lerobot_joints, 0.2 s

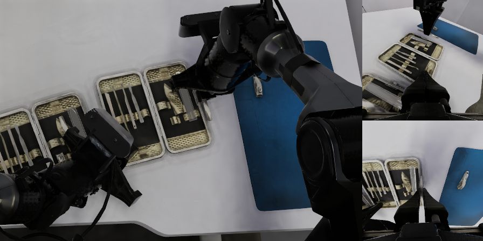R joints 5 110 -65 -1 49 -4, 338 -258 42, -1 1 -100, 21 -98 -1, 6. L joints -66 125 -57 -24 -27 9, 243 -134 18, 46 -64 -61, -76 -64 11, 0. Camera 2 -13 851, 32 -23 -92, -6 -97 22
{"right_j1.pos": 4.7, "right_j2.pos": 110.5, "right_j3.pos": -64.6, "right_j4.pos": -1.4, "right_j5.pos": 49.4, "right_j6.pos": -3.6, "right_grip.pos": 6, "left_j1.pos": -65.5, "left_j2.pos": 124.6, "left_j3.pos": -57.4, "left_j4.pos": -23.9, "left_j5.pos": -27.5, "left_j6.pos": 8.8, "left_grip.pos": 0}

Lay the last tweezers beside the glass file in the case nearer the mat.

{"right_j1.pos": 8.1, "right_j2.pos": 109.4, "right_j3.pos": -64.4, "right_j4.pos": -1.7, "right_j5.pos": 49.3, "right_j6.pos": -1.5, "right_grip.pos": 0, "left_j1.pos": -65.4, "left_j2.pos": 124.9, "left_j3.pos": -57.2, "left_j4.pos": -24.6, "left_j5.pos": -26.5, "left_j6.pos": 8.8, "left_grip.pos": 0}
